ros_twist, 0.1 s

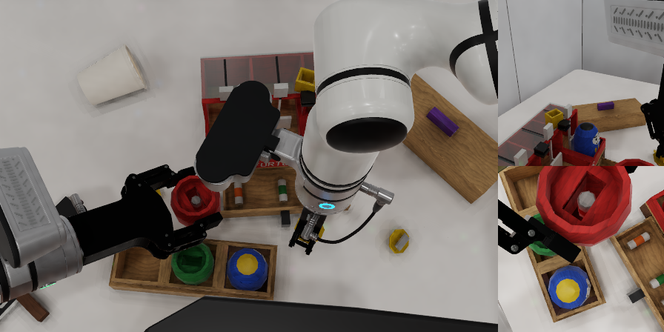R 267 -64 134, -1 0 -100, 87 -50 -1, 5. L 291 63 193, 38 -81 -44, -90 -43 0, 52. Camera 105 21 764, 36 -3 -93, -8 -100 0

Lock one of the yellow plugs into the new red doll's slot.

right_twist: {linear: {x: 0.051, y: 0.135, z: 0.221}, angular: {x: -0.03, y: 0.00, z: -1.26}}
right_gripper: {position: 0.000}
left_twist: {linear: {x: 0.000, y: 0.000, z: 0.000}, angular: {x: 0.00, y: 0.00, z: 0.00}}
left_gripper: {position: 0.010}
